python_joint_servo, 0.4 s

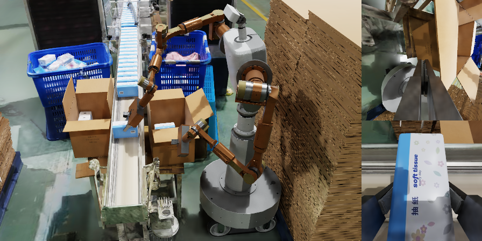R joints 9 103 -6 -47 56 71 84, 602 63 404, 59 -4 -81, 1 -100 6, 55. L joints 72 94 -67 -115 -29 80 -42, 317 145 312, 17 -65 -74, -11 -76 64, 0. Camera 458 1622 1490, -9 -82 -56, -99 10 0
right.servo_j([0.150, 1.798, -0.102, -0.819, 0.982, 1.237, 1.473])
right.gripper.move(0.055)
left.servo_j([1.261, 1.644, -1.164, -2.010, -0.512, 1.390, -0.739])
left.gripper.move(0.000)

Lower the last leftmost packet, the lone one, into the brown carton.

right.servo_j([0.217, 1.770, -0.074, -0.868, 1.026, 1.291, 1.457])
right.gripper.move(0.014)
left.servo_j([1.274, 1.642, -1.160, -2.012, -0.507, 1.383, -0.732])
